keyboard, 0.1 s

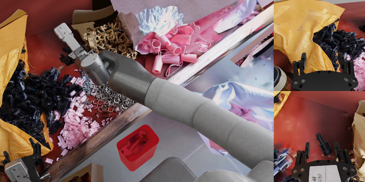R -238 1061 530, -48 66 58, 76 -3 65, 53. L -334 943 159, -48 27 83, 87 2 50, 70. Camera 1104, 0 94 34, 100 0 0

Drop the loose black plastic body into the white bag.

R> a1 s1 i1 q1 l1 x1
